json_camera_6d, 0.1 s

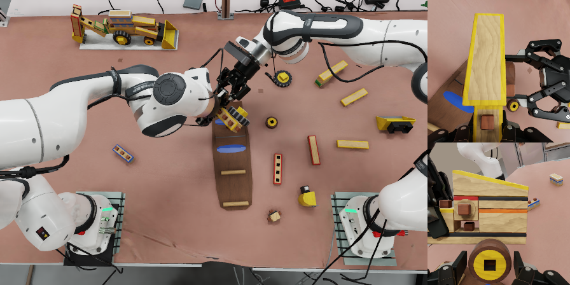R 24 -160 927, -65 73 23, -51 -63 58, 64. L 21 -108 862, 33 0 95, 62 -75 -21, 32. Camera 1057, -3 -31 -95
{"right": {"position": [0.024, -0.160, 0.927], "rotation": [-0.567, -0.263, -0.780, -0.508, -0.634, 0.583], "gripper": 0.064}, "left": {"position": [0.021, -0.108, 0.862], "rotation": [-0.712, -0.657, 0.246, 0.622, -0.754, -0.212], "gripper": 0.032}}

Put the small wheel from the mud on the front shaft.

{"right": {"position": [0.029, -0.166, 0.925], "rotation": [-0.567, -0.260, -0.781, -0.513, -0.631, 0.582], "gripper": 0.063}, "left": {"position": [0.020, -0.107, 0.863], "rotation": [-0.711, -0.657, 0.249, 0.623, -0.754, -0.209], "gripper": 0.000}}
